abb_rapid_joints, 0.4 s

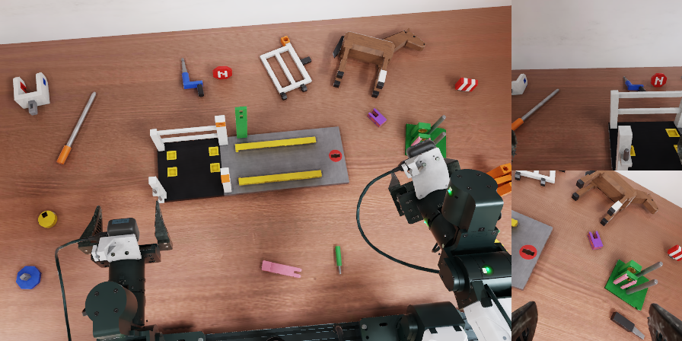R joints 0 43 33 -26 1 -25, 276 -249 209, 82 -2 -58, 24 -90 36, 69. L joints 4 1 0 -5 2 3, 243 260 187, 99 3 -10, 3 -100 -4, 96. Camera 49 61 910, 33 -4 -94, -8 -100 1
T_ROB_R: MoveAbsJ [-0.1,42.7,33.1,-25.5,1.1,-24.7], vmax, fine, tool0;
T_ROB_R: g_MoveTo 68.6;
T_ROB_L: MoveAbsJ [3.8,0.6,0.3,-4.9,2.3,2.7], vmax, fine, tool0;
T_ROB_L: g_MoveTo 96.1;

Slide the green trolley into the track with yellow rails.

T_ROB_R: MoveAbsJ [-2.2,61.6,51.2,-35.4,5.2,-40.3], vmax, fine, tool0;
T_ROB_R: g_MoveTo 67.6;
